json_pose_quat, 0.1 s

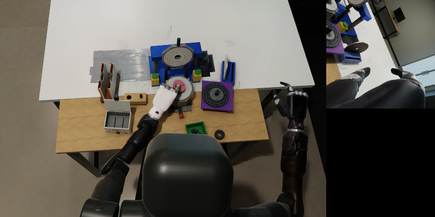R 493 -378 254, 84 48 -25, 44 -33 84, 34, tips -19 81 182, -20 132 191, -27 87 128, -44 92 126, -64 97 121. L 554 3 115, 88 -32 -35, 20 -43 88, 7, tips -2 110 161, -3 145 167, 13 111 115, 30 104 112, 46 110 111. Camera -16 42 1180, 40 1 -92, 5 -100 1
{"right": {"position": [0.493, -0.378, 0.254], "rotation": [0.161, 0.563, 0.556, 0.590], "gripper": 0.034, "thumb": [-0.019, 0.081, 0.182], "index": [-0.020, 0.132, 0.191], "middle": [-0.027, 0.087, 0.128], "ring": [-0.044, 0.092, 0.126], "little": [-0.064, 0.097, 0.121]}, "left": {"position": [0.554, 0.003, 0.115], "rotation": [0.404, 0.745, 0.349, 0.399], "gripper": 0.007, "thumb": [-0.002, 0.110, 0.161], "index": [-0.003, 0.145, 0.167], "middle": [0.013, 0.111, 0.115], "ring": [0.030, 0.104, 0.112], "little": [0.046, 0.110, 0.111]}}

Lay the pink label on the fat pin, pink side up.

{"right": {"position": [0.493, -0.337, 0.237], "rotation": [0.048, 0.570, 0.525, 0.630], "gripper": 0.032}, "left": {"position": [0.537, 0.010, 0.120], "rotation": [0.406, 0.744, 0.346, 0.402], "gripper": 0.013, "index": [-0.003, 0.144, 0.167]}}
